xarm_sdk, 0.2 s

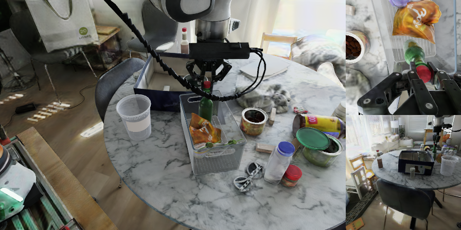R 588 -268 182, -2 0 -100, -64 77 1, 25. Camera 133 -579 569, 51 53 -68, 69 -73 -6
arm.set_servo_cartesian([587.6, -268.0, 181.9, 179.3, -1.3, -140.5])
arm.set_gripper_position(241)

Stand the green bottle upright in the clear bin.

arm.set_servo_cartesian([584.8, -263.9, 184.6, 179.9, 0.1, -140.0])
arm.set_gripper_position(0)
